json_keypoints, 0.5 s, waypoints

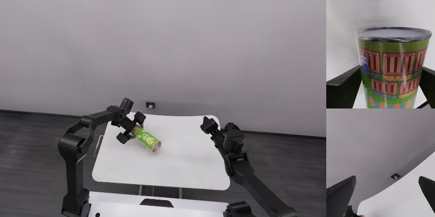R 356 -225 259, 94 22 -25, -6 -65 -76, 86. L 399 137 70, 12 -37 -92, 76 -57 33, 65. Camera -69 -21 890, 62 2 -78, 5 -100 1
{"right": {"points": [243.3, -251.0, 290.0, 359.3, -190.5, 299.8, 353.4, -258.8, 219.1]}, "left": {"points": [384.3, 181.3, 180.0, 431.0, 112.5, 83.5, 366.4, 160.9, 55.5]}}

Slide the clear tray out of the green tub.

{"right": {"points": [243.0, -251.9, 287.0, 359.0, -191.9, 299.1, 353.7, -258.4, 216.9]}, "left": {"points": [379.6, 190.7, 180.3, 423.6, 123.5, 82.9, 364.0, 168.2, 57.0]}}
